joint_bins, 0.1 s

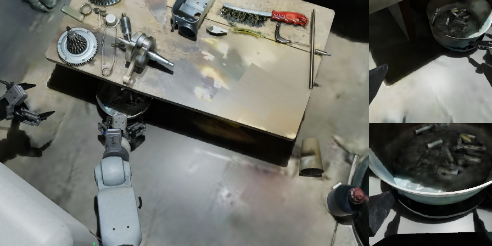R joints -60 85 -22 63 14 -9 12, 394 130 43, 63 44 -65, 57 -82 -1, 101. L joints 106 -19 -3 -110 -50 -15 -20, 274 306 195, 71 -22 -67, -29 -96 0, 101. Camera 155 -278 1476, 22 16 -96, 58 -82 0

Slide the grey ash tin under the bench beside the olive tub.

133 131 128 118 128 137 125 255 128 128 128 128 128 128 128 255
